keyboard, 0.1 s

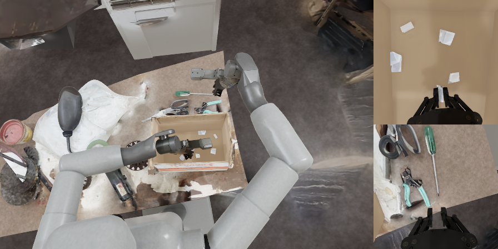R 62 916 394, -24 96 17, 14 -13 98, 17. L -48 1037 138, 30 95 4, 15 0 -99, 10. Camera 1054, -7 97 25, 100 7 0

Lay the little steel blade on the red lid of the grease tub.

L> d2 r1 s1 x10
